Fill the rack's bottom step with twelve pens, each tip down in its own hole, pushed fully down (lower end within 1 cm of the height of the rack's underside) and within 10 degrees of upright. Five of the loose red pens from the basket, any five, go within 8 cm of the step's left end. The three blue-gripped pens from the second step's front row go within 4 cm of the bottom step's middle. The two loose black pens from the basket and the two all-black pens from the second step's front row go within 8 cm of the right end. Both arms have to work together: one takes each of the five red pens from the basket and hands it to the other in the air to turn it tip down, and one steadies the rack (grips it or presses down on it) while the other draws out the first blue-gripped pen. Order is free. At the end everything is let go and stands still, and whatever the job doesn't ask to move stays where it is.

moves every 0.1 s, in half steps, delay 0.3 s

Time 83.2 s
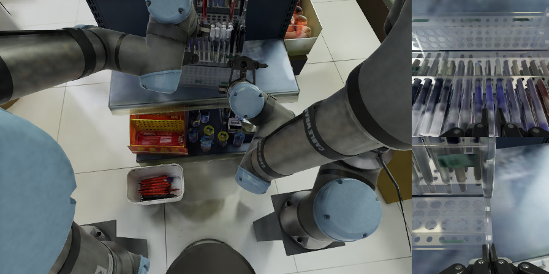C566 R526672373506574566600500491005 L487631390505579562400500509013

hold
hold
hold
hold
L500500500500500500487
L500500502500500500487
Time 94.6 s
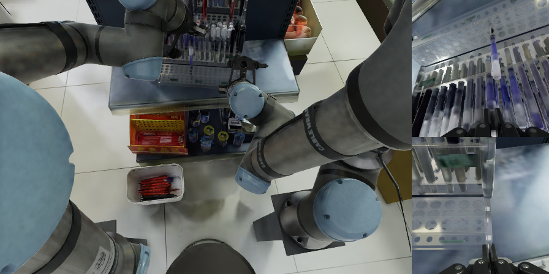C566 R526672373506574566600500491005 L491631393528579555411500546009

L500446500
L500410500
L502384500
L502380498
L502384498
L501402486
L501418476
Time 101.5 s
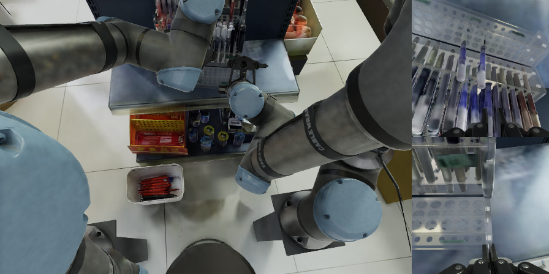C566 R526672373506574566600500491005 L484631388484579559404500474013

hold
L500500508
L495500516
L495500522
L493500526
L491500526
L493500524
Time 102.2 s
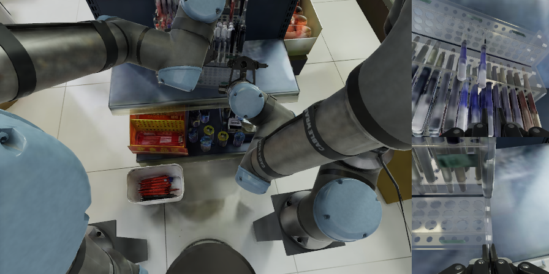C566 R526672373506574566600500491005 L484631389483579559404500473013

L493500518
L495500512
L496500508
L498498504
hold
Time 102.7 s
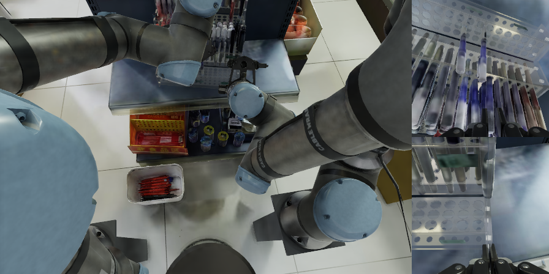C566 R526672373506574566600500491005 L483631392484579559404500473013

hold
hold
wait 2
L500500500500500500486
L498500502500500500486
L498500502500500500486
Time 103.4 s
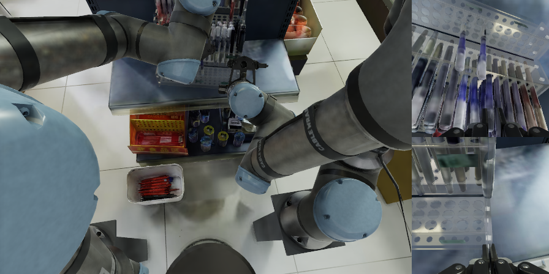C566 R526672373506574566600500491005 L483631393484579559404500473013

hold
L500500500500502500492
L500500500500502500492
L500476500500500500492
L500450500
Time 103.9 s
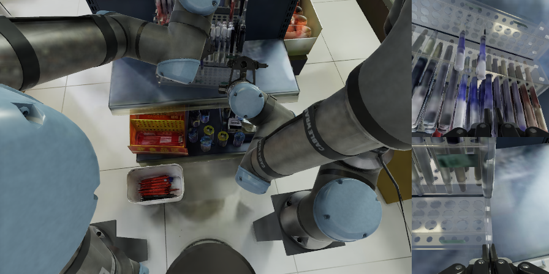C566 R526672373506574566600500491005 L483631393484579559404500473008

L500418498
L500390500
L500386500
L500386498
L501402490
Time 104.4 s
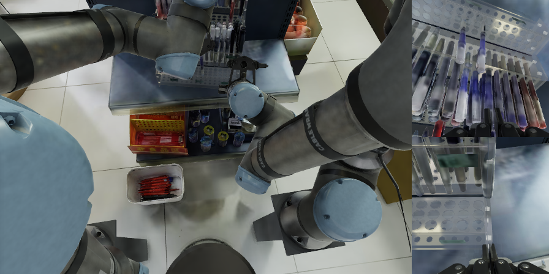C566 R526672373506574566600500491005 L483626393484579559403500474008

L499416482
L498440466
L499460452500502500492
L507478442500516500492
L515496435500532500492
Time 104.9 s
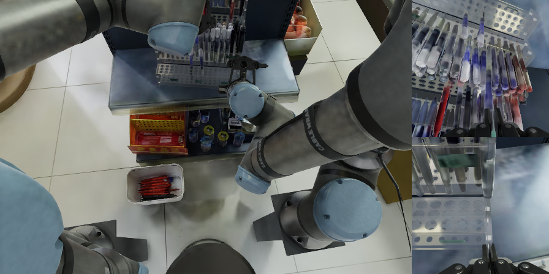C566 R526672373506574566600500491005 L482610392484579559404500473008

L527506439500550500492
L537512444500564500492
L537522454500566500492
L538530462500566500492
L529546474500550500492
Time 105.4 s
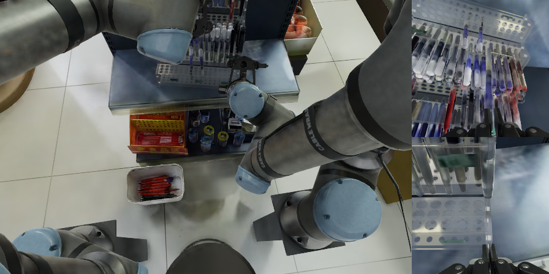C566 R526672373506574566600500491005 L484608384490579560401500485008

L521560483502534500492
L512580493502520500492
L506598498500510500492
L502594500
L502586502
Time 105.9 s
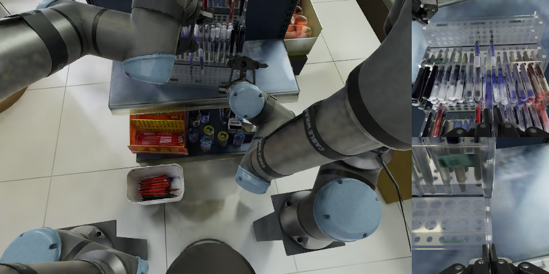C566 R526672373506574566600500491005 L489613379508579561401500514008

L500560500
L500540500
L500522500
L500512500
L500508498
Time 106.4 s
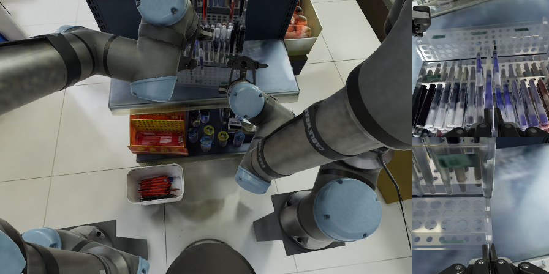C566 R526672373506574566600500491005 L489625380510579560401500517008

L500506498
L500504498
hold
hold
hold
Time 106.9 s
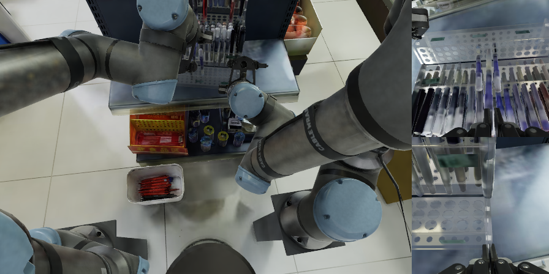C566 R526672373506574566600500491005 L489627380510579560401500517008

hold
L502512500
L502526500
L502544500
L502558500
L502568500
L500574500
L500570500
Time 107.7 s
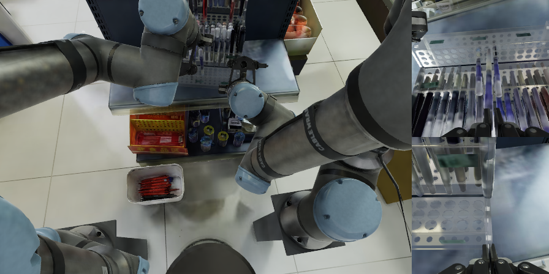C566 R526672373506574566600500491005 L489630380510579560401500517008

L500566500
L500556500
L500550500
L500536500
L500522500
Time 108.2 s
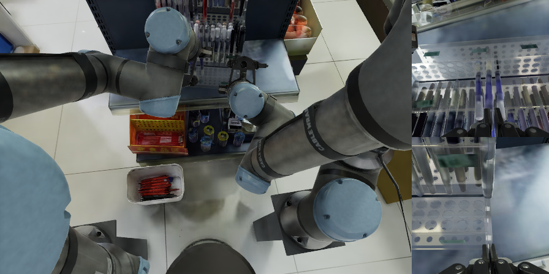C566 R526672373506574566600500491005 L489640380510579560401500517008

L500512500
L500506500
hold
hold
hold
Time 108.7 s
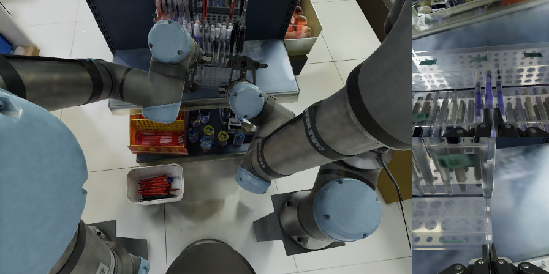C566 R526672373506574566600500491005 L489646380510579560401500517008

hold
hold
R500500498500500500514 L500498500500500500514
R500500496500500500509 L500496500500500500508
R499488484500500500509 L500482494500500500508
R498476470500500500509 L501468490500500500508
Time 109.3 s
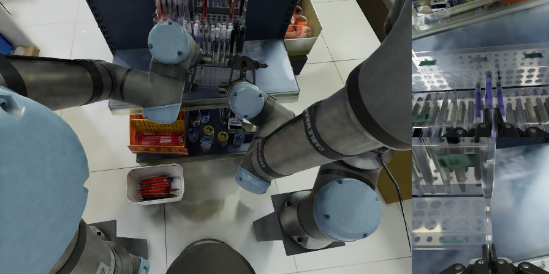C566 R526672373506574566600500491005 L489646380510579560401500517008

R498456454500506506500 L497456480500498498500
R497442442499512512500 L494448470498494498500
R501436450500532532500 L486456457496486492500
R504434460499550552500 L479466443493478488500
R509432474498572574500 L463476414485460477500
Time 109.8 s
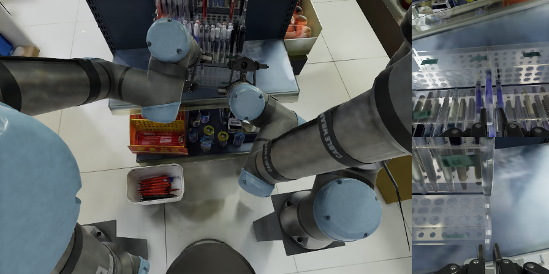C566 R525669369506575566600500490013 L489643378510579560401500517016

R511432485495588592500 L448484385478444469500
R513430491494600606500 L434488356472426460500
R512426495494608614500 L423490336466414454500
R512424499492614616500 L419494331465410452500
R512424501492616618500 L419500331466410454500
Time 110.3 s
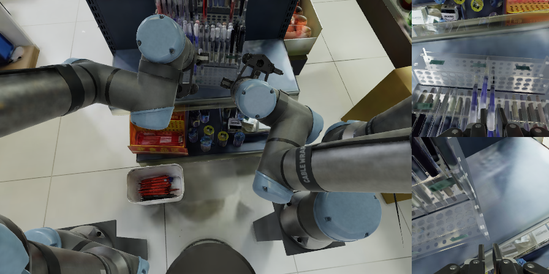C566 R526659364502577564585532459013 L484638366508583556401511498016

R514422509488618616500 L416516341466410456500
R515422515484620615500 L414530351466412458500
R515422523478620613500 L411554367468414462500
R516422531472620613500 L410574381468418466500
R516424533470616609500 L409596399469422472500
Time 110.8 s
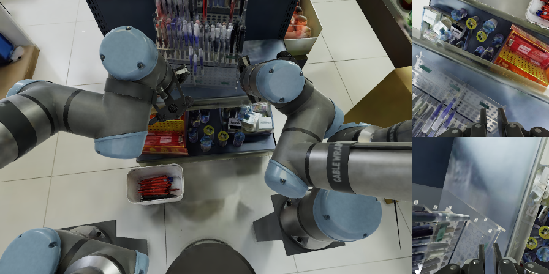C566 R528649364493578562525562426013 L473638344506589545415528455016

R516426537470614607500 L408614415471426476500
R514432533473602597500 L402636425469424480500
R512440531475592587500 L396654428469424480500
R506450542478580575500 L390668430467420480500
R497458556480572567500 L388676430465418480500
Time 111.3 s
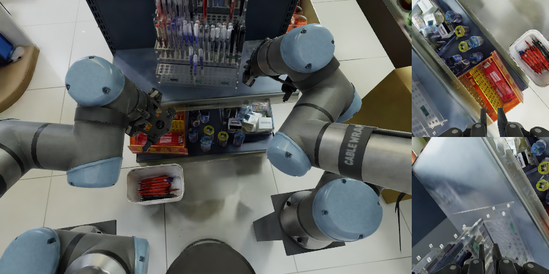C566 R530637368485580558445542428013 L460650327505595532446529421016

R486474569485554549500 L389674432467420482500
R478488581488538533500 L393670434467422482500
R476498577493522520500 L405650441471432484500
R474506571497512512500 L417632447475440487500
R481506551498506506500 L436602457481452489500
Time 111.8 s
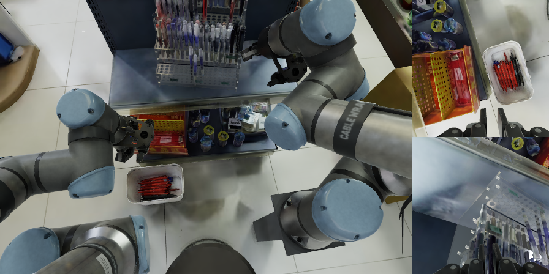C566 R530630375478579557411507456013 L443675317504599517486517403016

R488504533 L450580467484462491500
R493502520 L467552478490476493500
R497500510 L481532487494484496500
R498500506 L490516493496492498500
L496508496
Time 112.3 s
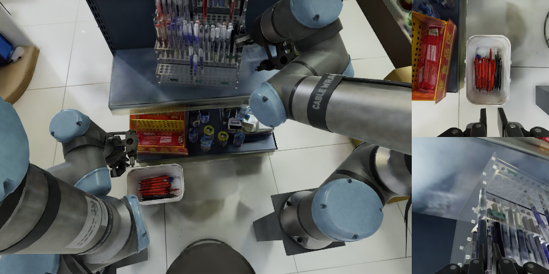C566 R527631384477579557407500462013 L431693309508600506515505401016

hold
hold
hold
hold
hold
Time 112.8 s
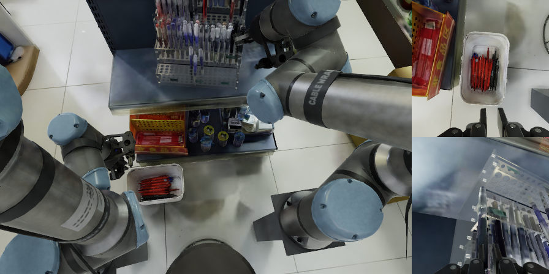C566 R527631385477579557407500463013 L430696308509600504520502402016

R496498506
R491496516
R489498521
R489498527
R491500522
R493500516
R495500510
R498500504
hold
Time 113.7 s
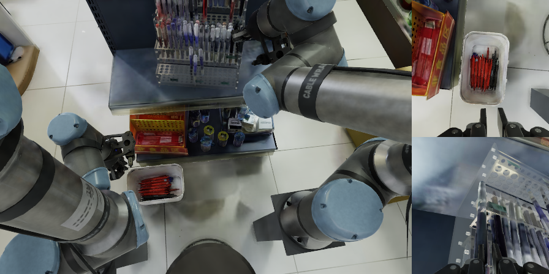C566 R525631388477579557407500463013 L429696308509600504521502402016

hold
hold
hold
R500500502502502500486
R500500502502502500486
R500500502500502500486
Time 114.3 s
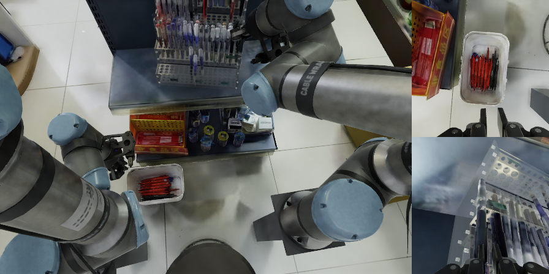C566 R525630389477579557407500463013 L429696308509600504521502402016

hold
R500502500500500500492
R500502498500500500492
R500476498500500500492
R500450498
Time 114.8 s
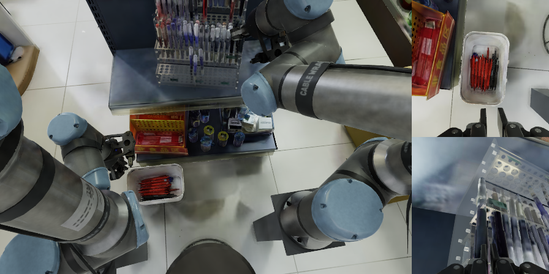C566 R525630389477579557407500463008 L429696308509600504520502402016

R500418498
R500388502
R500382502
R500384500
R500398492
R499414484
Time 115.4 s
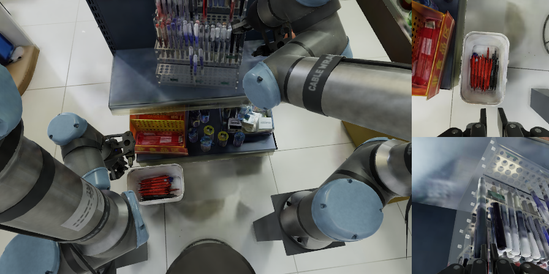C566 R525623389478579557407500463008 L429696308509600504520502402016

R498438468
R496458456
R494486456500508500492
R496510458500516500492
R497542474500528500492
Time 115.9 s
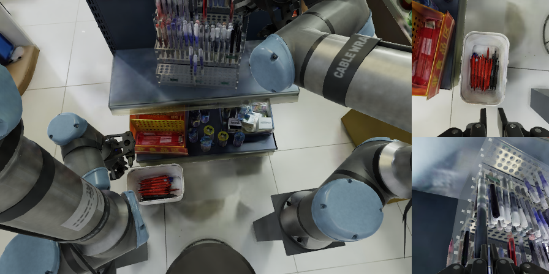C566 R525609387478579557407500463008 L429696308509600504520502402016

R499564488502538500492
R500586500502536500492
R500602508502530502492
R499596510502520502492
R500584508500512502492
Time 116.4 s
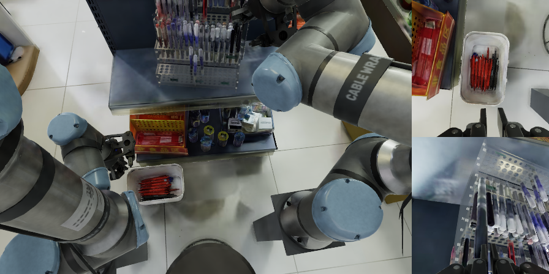C566 R524613382485579559403500475008 L429696308509600504520502402016

R500558506
R500536504
R500518502
R502508502
hold
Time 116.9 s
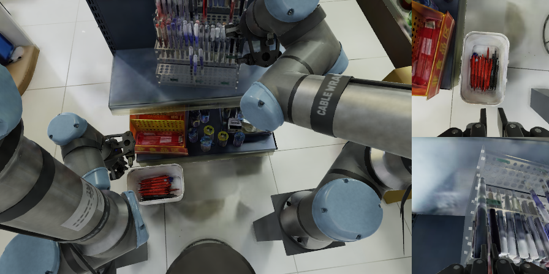C566 R524625383489579561401500483008 L429696308509600504520502402016

hold
hold
hold
hold
hold
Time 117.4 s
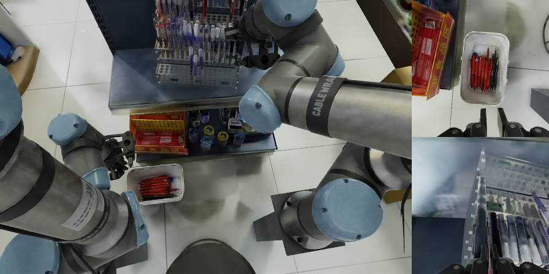C566 R524627383490579561401499484008 L429696308509600504520502402016

R498512498
R498526498
R498544498
R498560500
R498568500
R498574500
R498572500
R500568500
